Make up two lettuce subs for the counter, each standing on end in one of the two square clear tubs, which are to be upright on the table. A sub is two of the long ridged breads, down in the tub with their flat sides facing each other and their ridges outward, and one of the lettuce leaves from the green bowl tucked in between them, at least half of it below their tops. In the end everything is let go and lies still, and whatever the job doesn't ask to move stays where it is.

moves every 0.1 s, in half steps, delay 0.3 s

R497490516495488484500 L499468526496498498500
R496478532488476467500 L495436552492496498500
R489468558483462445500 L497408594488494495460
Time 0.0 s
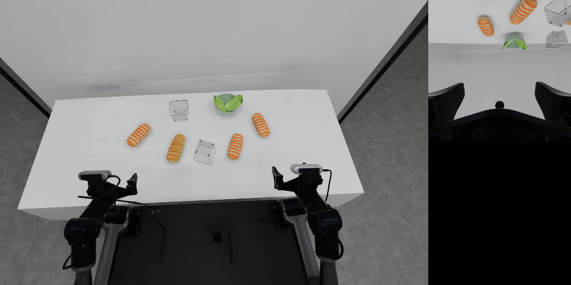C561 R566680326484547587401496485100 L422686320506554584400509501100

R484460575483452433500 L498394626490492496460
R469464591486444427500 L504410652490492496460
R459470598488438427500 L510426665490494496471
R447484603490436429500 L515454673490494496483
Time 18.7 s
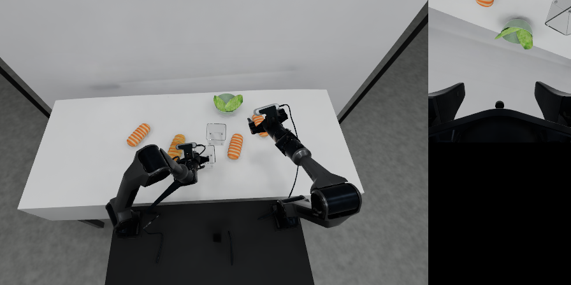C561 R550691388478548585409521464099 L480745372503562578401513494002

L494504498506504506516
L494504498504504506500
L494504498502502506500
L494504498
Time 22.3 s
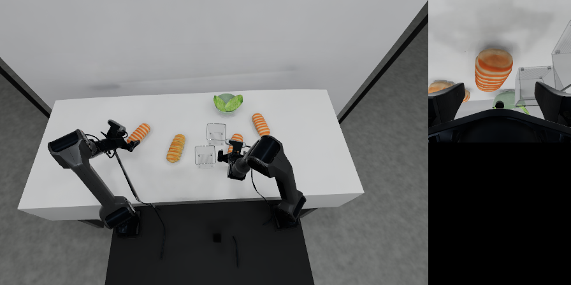C561 R526747372503569572400497507099 L399747391541567562416501554087

R510502502502502494500 L484500507
R510502502502502494500 L484500507
R508502502 L486500505
R504500502 L490502501
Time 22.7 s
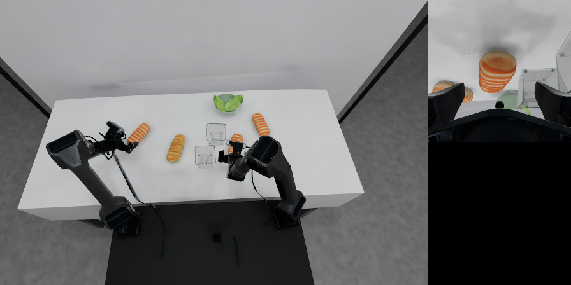C561 R526747372504569572400499507099 L399747391541567562416500555087

L496502500
hold
hold
hold
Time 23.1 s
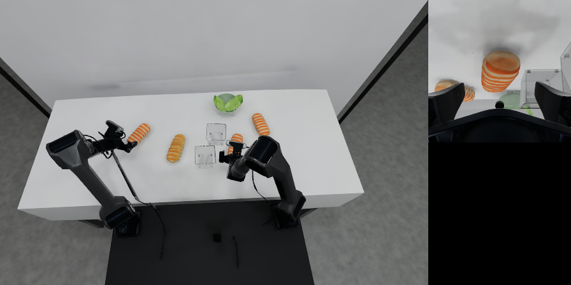C561 R527747372506568573400500508099 L398747391540568562416500554087

hold
R499526514 L505526510
R499554528 L513552523500498500500
R496560532 L515560525
R496550532 L517552525
R497534526 L511534521
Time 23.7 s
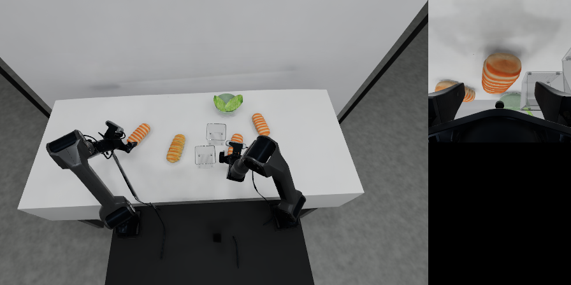C561 R527751373507569572400502507099 L398751392539568562415501553087

R497522520 L507522516
R497512514502502504460 L505510512502500500460
R498504510502502504460 L506504508502500500460
R498500508502502504461 L504500506502500500472
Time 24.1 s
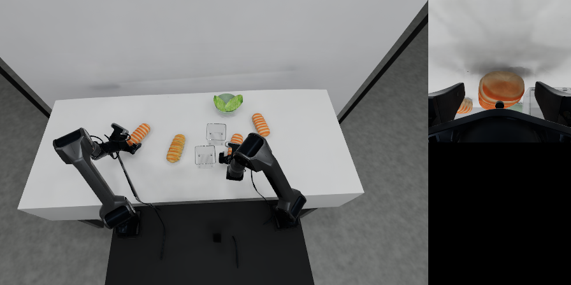C561 R527759377507569572400502507099 L399759395539568562415501552087

R500498508502500504480 L504498504502502500490
R500498506502500504491 L504498504
R500498506500500502495 L504498504
R500498504500502502495 L506498502
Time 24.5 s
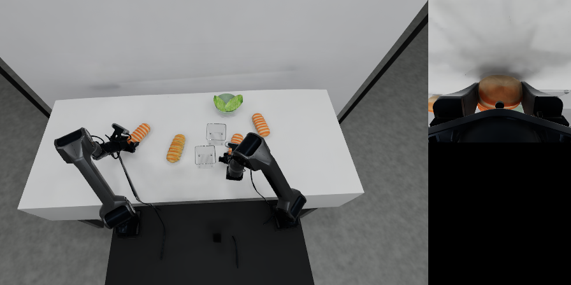C561 R527759377507569573400502508052 L399759396539568562415501552050

R500500502500502500495 L506498502502502500507
R500500502500500500505 L504498500
hold
hold
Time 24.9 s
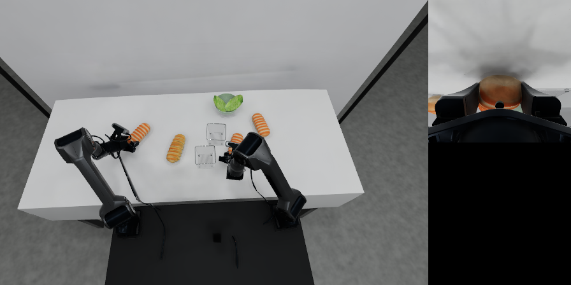C561 R527759378506568573400501508052 L400759396539568562415501552050

hold
hold
R498478500 L494466508500494500500
R500456500500502502500 L485434515498488500500
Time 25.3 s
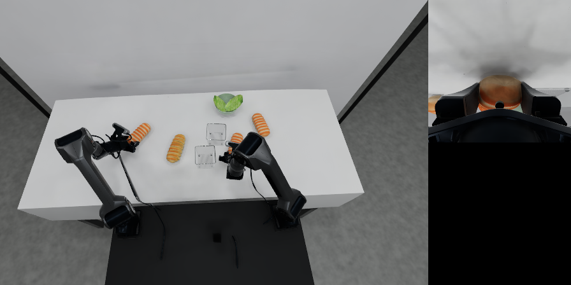C561 R527759378506568573400500508052 L400759396539568562415500553050

R504440508495510514500 L441432549498458502500
R513438511491520526500 L402448575496432504500
R521448515488528535500 L378464586494410500500
R523456517486534543500 L369462588494400494500
R521460519486536549500 L384458574497398484500
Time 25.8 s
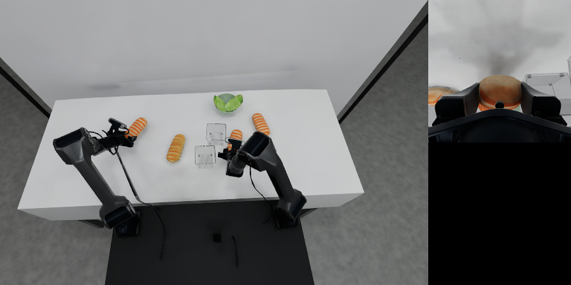C561 R526751381504568573401493512052 L394751402528568567408500539050

R519460521485538551500 L401456563497400478500
R513454525487536553500 L431462549498402468500
R509448526489534556500 L454468540498404460500
R507442526489534558500 L494476532497408450500
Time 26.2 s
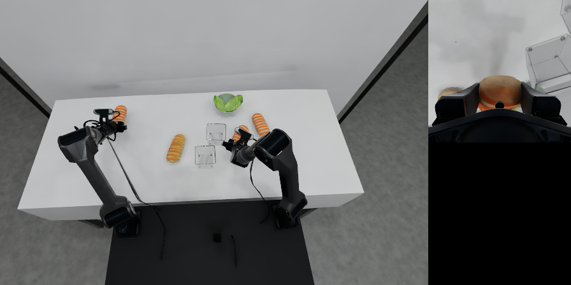C561 R531743385500575567412468535052 L374745417490570571402507479050

R503440528489532558500 L525482525495414444500
R497436528487528555500 L573484524491422435500
R495434526487526555500 L611486522490428429500
R489434523485524557500 L645486517486440427500
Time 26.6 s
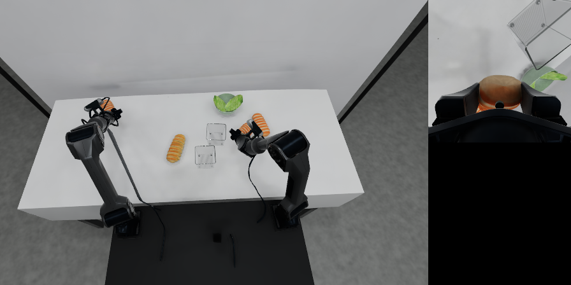C561 R533735390492577564432449553052 L373742422476575562425526439050

R487434523483524559500 L664486512484450429500
R477434523479522561500 L672484503481462435500
R469434520477518561500 L674482497479470439500
R457440518471514559500 L675478489479478443500
